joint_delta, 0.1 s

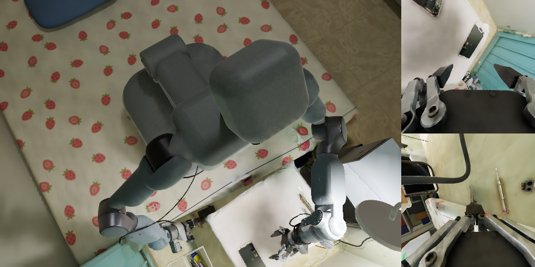R joints -56 39 -33 59 90 -27 -35, 247 -254 76, 15 70 -70, -15 -68 -71, 2. L joints 25 -65 17 -91 -152 17 -70, 472 -62 382, 7 -61 -79, 51 -66 55, 92. Camera 124 -184 1516, -19 12 -98, 54 84 0

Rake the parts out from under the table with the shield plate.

R536486483492460467491498 L500500500500500500500501
